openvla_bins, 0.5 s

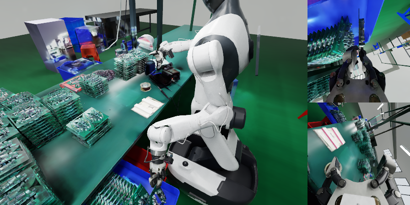R 6 -317 1127, -39 67 -63, -48 -73 -48, 119. L 15 394 690, -4 100 0, 79 3 -61, 4. Camera 703, 0 -79 -62

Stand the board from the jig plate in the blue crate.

128 128 128 128 128 128 253 117 138 132 118 131 126 0
